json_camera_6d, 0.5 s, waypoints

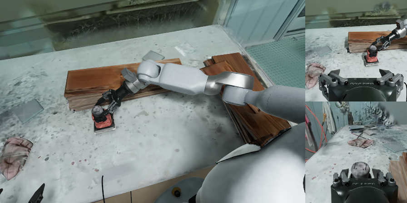R -252 43 779, -80 57 16, -42 -74 53, 63. L -326 213 429, -8 -35 93, 99 -10 5, 102. Camera 809, -1 -56 -83
{"right": {"position": [-0.252, 0.043, 0.779], "rotation": [-0.422, -0.357, -0.833, -0.421, -0.737, 0.529], "gripper": 0.063}, "left": {"position": [-0.326, 0.213, 0.429], "rotation": [-0.081, -0.930, -0.357, 0.994, -0.104, 0.046], "gripper": 0.102}}

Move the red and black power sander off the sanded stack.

{"right": {"position": [-0.239, -0.090, 0.711], "rotation": [-0.411, -0.443, -0.797, -0.197, -0.811, 0.552], "gripper": 0.022}, "left": {"position": [-0.326, 0.213, 0.429], "rotation": [-0.081, -0.930, -0.357, 0.994, -0.104, 0.046], "gripper": 0.102}}
